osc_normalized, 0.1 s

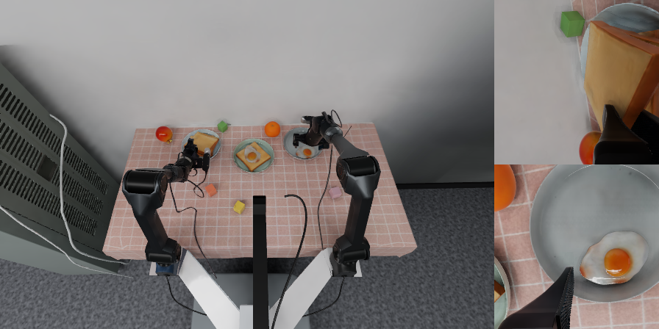R 457 -235 63, 25 3 -97, -10 -99 -6, 96. L 450 257 70, 86 -5 -51, -49 20 -85, 15. Camera -194 10 976, 52 2 -85, 0 -100 -2

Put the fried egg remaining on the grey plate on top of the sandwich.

[0.000, 0.000, 0.000, 0.000, 0.000, 0.000, -0.99, 0.001, 0.000, 0.015, -0.003, 0.006, 0.004, 0.79]
